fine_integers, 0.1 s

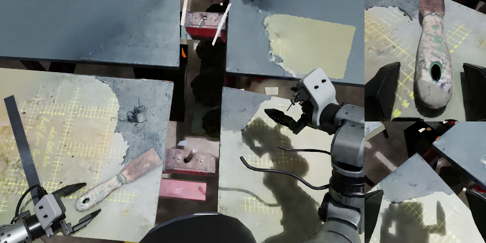R 304 -270 128, 71 34 -62, 40 -91 -4, 82. L 223 207 14, 30 -85 -43, -94 -33 0, 67. Camera 110 12 657, 36 -9 -93, -26 -97 0
30391,-27000,12760,-25970,-5256,-12490,8180,22326,20687,1423,18256,-12862,11521,6706

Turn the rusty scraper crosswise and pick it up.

30393,-26996,12772,-25968,-5262,-12494,8180,22236,20396,1317,18141,-12850,11523,6825
